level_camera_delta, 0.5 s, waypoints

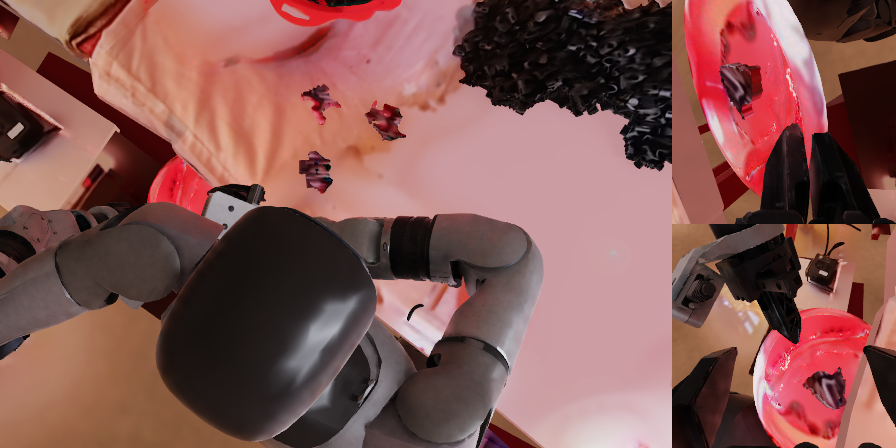R -149 1022 184, -78 58 23, 29 1 96, 74. L -210 1113 198, 54 82 19, -71 57 -42, 2. Camera 1072, 0 98 18, 100 0 0

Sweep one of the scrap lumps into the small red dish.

R501480504499501500499 L500500500500500500498
